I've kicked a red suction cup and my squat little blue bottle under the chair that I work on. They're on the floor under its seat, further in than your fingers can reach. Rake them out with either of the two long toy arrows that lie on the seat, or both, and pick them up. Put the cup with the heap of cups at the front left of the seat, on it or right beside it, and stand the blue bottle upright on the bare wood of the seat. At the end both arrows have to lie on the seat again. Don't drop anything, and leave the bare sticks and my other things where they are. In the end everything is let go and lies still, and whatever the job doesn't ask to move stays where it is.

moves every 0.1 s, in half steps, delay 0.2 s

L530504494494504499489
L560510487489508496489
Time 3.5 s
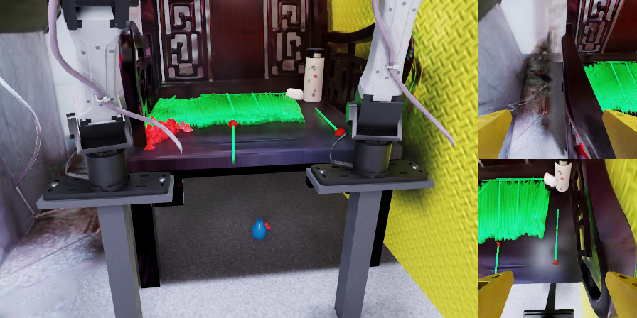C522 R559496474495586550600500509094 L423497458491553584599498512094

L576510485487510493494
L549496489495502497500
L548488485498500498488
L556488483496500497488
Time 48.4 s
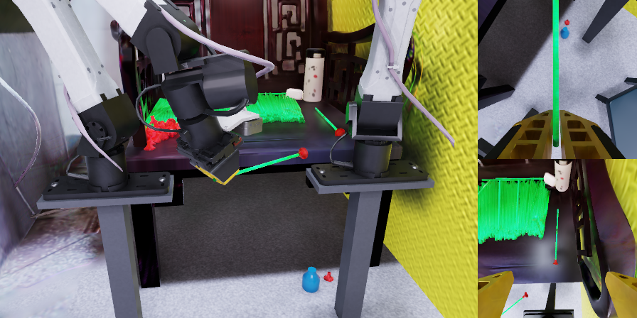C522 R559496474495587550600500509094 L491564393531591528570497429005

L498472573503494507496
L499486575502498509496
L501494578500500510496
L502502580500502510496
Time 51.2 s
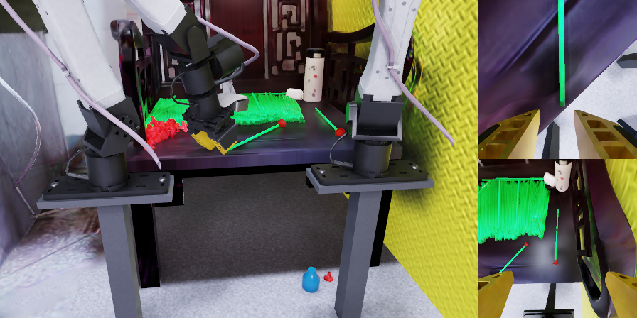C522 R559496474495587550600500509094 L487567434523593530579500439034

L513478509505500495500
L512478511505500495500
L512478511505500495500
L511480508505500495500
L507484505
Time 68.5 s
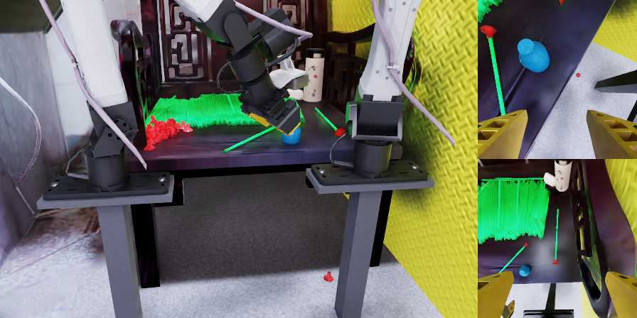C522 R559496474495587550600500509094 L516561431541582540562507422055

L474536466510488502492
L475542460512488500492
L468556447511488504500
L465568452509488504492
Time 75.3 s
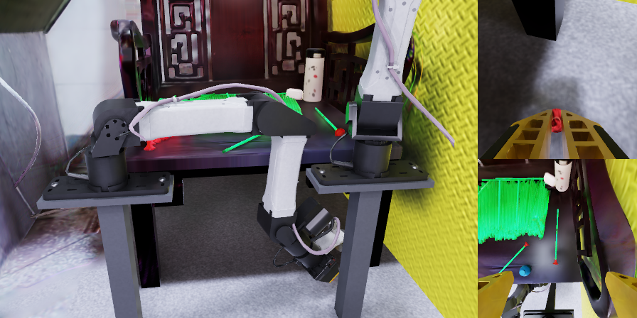C522 R559496474495587550600500509094 L555655435562574525539498408007

L496502499500500502494
L496490499
L496478499
L485460493
L478442489
L474418485
L480398486504500491494
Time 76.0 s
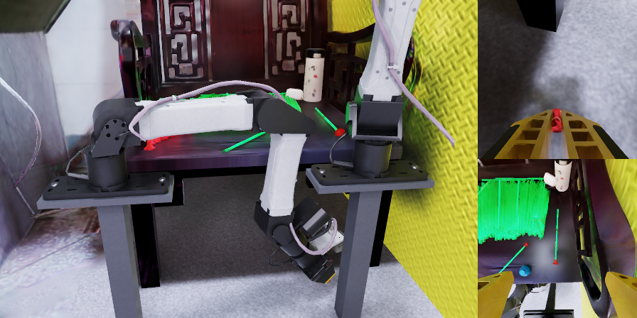C522 R559496474495587550600500509094 L549655433558578523539498408007

L503410495504500489494
L520436502504500489494
L525458505504500491494
L524464505504500493494
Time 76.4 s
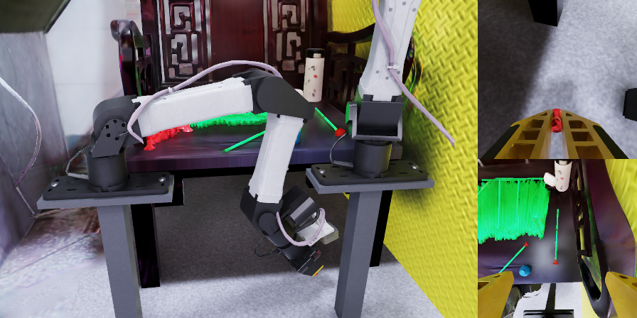C522 R559496474495587550600500509094 L544646431559577524540498408007

L525464505504498493494
L525464505502500492494
L524468505502500492494
L516478501
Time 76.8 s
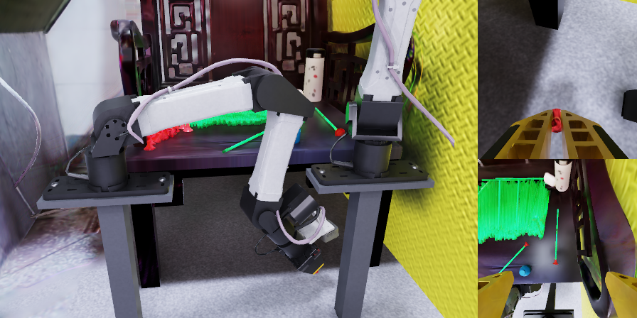C522 R559496474495587550600500509094 L544644431559577525540498408007

L507492497
L501500496
L501502496
hold
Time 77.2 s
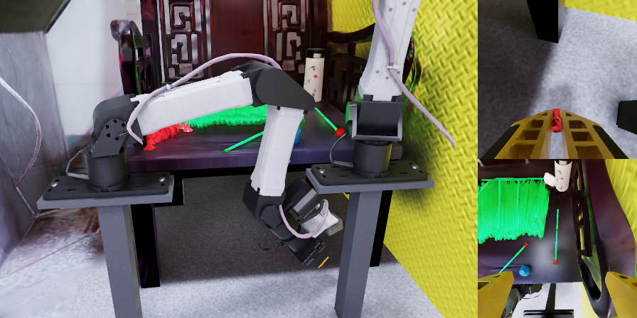C522 R559496474495587550600500509094 L546642432561575525540498408007

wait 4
L474492485503490505494
L449484469505480507494
L433478460506472509494
L455480481507474505494
L455476491507470505494
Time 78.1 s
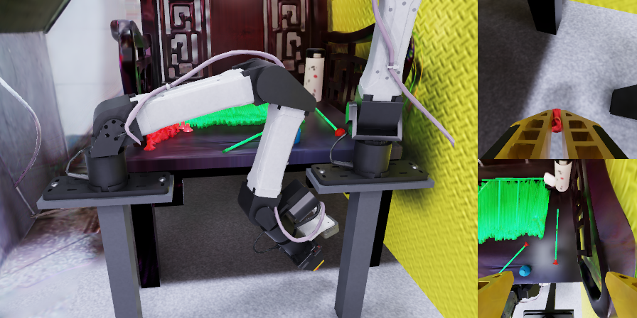C522 R559496474495587550600500509094 L540640425557577528544500410007

L447472489509466506494
L435468479511464508494
L452478486509472506494
L447476491509468506494
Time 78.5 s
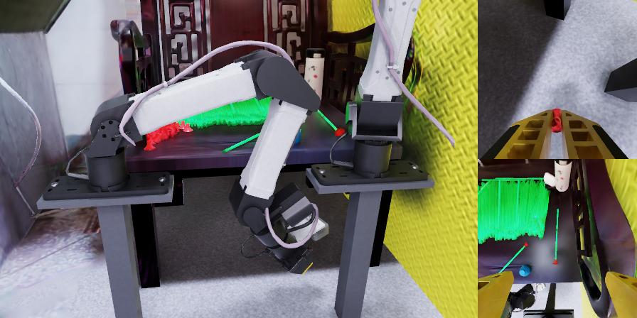C522 R559496474495587550600500509094 L531636420549579537554506416007

L437474489509464506494
L427468477511462508494
L420454474511456506494
L415438477512448502494
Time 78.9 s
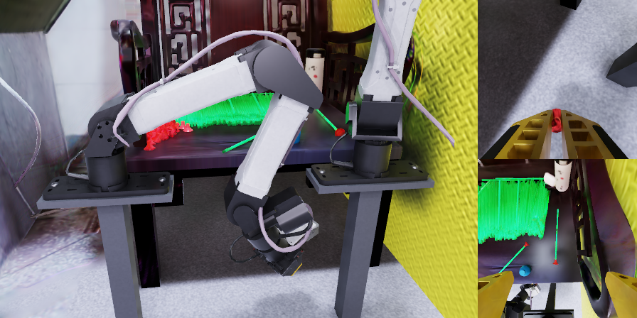C522 R559496474495587550600500509094 L522633415539580545563512423007

L425418487511442496494
L436408493509438487494
L453396503508438481494
L460392508505438476494
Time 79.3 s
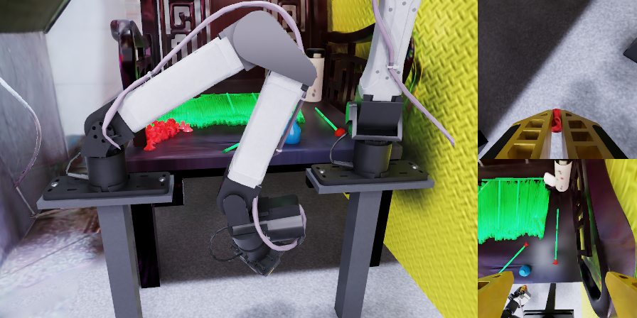C522 R559496474495587550600500509094 L508622409521581555577521439007

L471384515504440472494
L474378519502442472494
L477376522502444472494
L479376524501444474494
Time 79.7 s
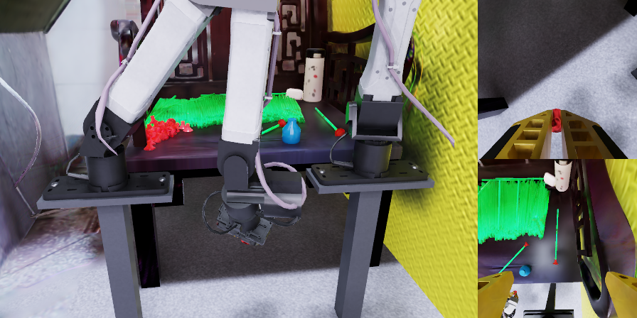C522 R559496474495587550600500509094 L501603409509580559592516464006

L471384533503444476494
L474390540503442476494
L474398550503442476494
L468404557504444480494
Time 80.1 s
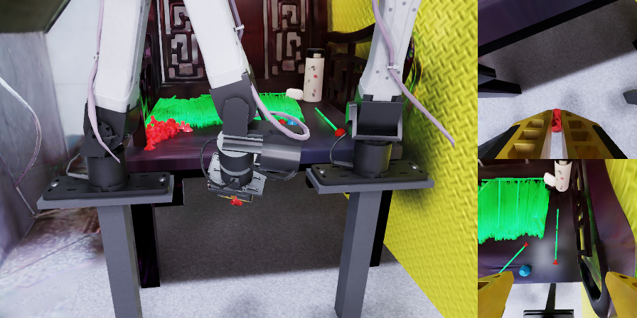C522 R559496474495587550600500509094 L495582412499580560599509489006

L456414567505446485494
L448422575504446489494
L448436575505454493494
L453448572505462497494
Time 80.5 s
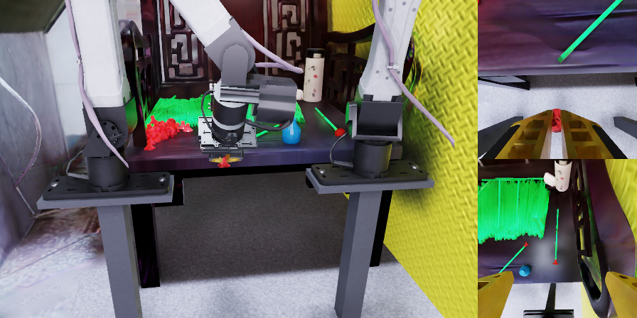C522 R559496474495587550600500509094 L487567422487580559598501520006

L454456568506468501494
L467468551505480505494
L465468552505482507495
L458464559505478507495
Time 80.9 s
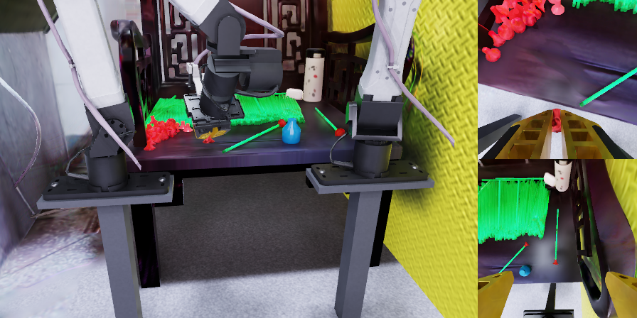C522 R559496474495587550600500509094 L480561432478580556591497540006

L447458569505472507494
L463466552505484507495
L461484553504482509495
L453498562504478511495
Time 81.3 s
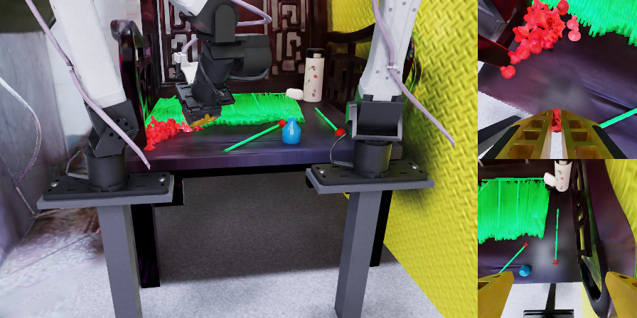C522 R559496474495587550600500509094 L473557440470579553584496554006

L450504567506474511495
L452522566505476513495
L453538562504476513495
L453542554501478515495
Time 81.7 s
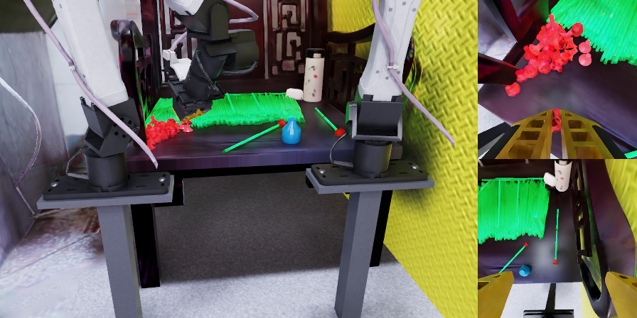C522 R559496474495587550600500509094 L467558449463578550576494565006

L460552535499484516495
L470556518497492516495
L473550505495496515495
L470532496493498515495
